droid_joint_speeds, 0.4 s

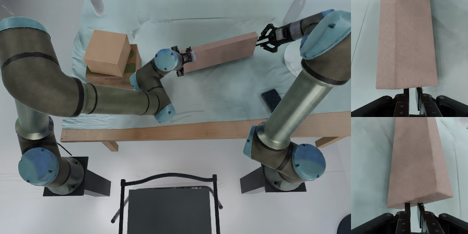R joints 62 -70 115 -132 -47 37, 597 -409 91, 29 63 -73, 83 22 52, 14. L joints 25 -64 111 -164 -65 -158, 498 -38 88, 55 -19 -81, -83 -21 -52, 13. Camera -157 -16 993, 39 1 -92, -1 -100 -1

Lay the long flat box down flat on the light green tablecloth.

[0.15, -0.01, -0.18, 0.37, -0.29, 0.37, 0.93, 0.28, -0.06, -0.14, 0.30, -0.62, 0.12, 0.94]
